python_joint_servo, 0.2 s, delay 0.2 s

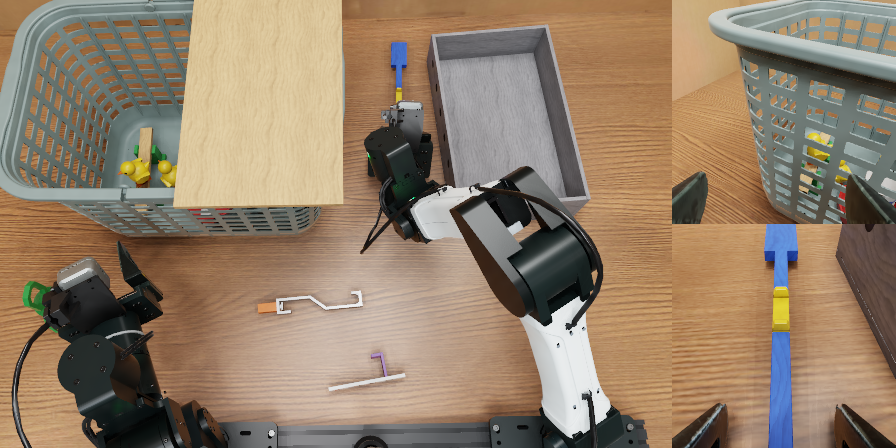R joints 31 132 67 31 29 19, 504 -50 18, 87 -6 -49, -7 -100 0, 51. L joints 26 11 14 -12 0 0, 220 352 226, 89 41 -17, 43 -90 3, 65. Camera 21 35 895, 34 3 -94, -2 -100 -4
right.servo_j([0.541, 2.301, 1.166, 0.541, 0.515, 0.324])
right.gripper.move(0.051)
left.servo_j([0.446, 0.192, 0.240, -0.210, 0.008, -0.001])
left.gripper.move(0.065)

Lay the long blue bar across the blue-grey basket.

right.servo_j([0.540, 2.306, 1.160, 0.545, 0.512, 0.327])
right.gripper.move(0.009)
left.gripper.move(0.066)
